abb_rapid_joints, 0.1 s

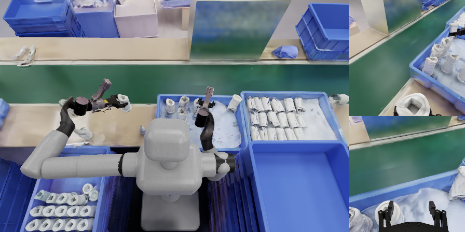R joints 2 5 -12 -128 46 60 -66, 466 -247 184, 80 -29 -53, -34 -94 1, 69. L joints -29 101 36 -111 -76 21 -37, 420 276 268, 51 -63 -59, -78 -63 0, 55. Camera -199 -11 1237, 47 -2 -88, -2 -100 1
T_ROB_R: MoveAbsJ [2.2,5.4,-12.2,-128.1,45.5,60.1,-66.3], vmax, fine, tool0;
T_ROB_R: g_MoveTo 69.4;
T_ROB_L: MoveAbsJ [-29.3,100.9,36.2,-111.4,-75.8,20.5,-37.2], vmax, fine, tool0;
T_ROB_L: g_MoveTo 54.8;

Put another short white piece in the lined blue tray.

T_ROB_R: g_MoveTo 70.6;
T_ROB_L: MoveAbsJ [-29.3,90.7,31.2,-116.8,-71.9,29.4,-33.0], vmax, fine, tool0;
T_ROB_L: g_MoveTo 13.8;
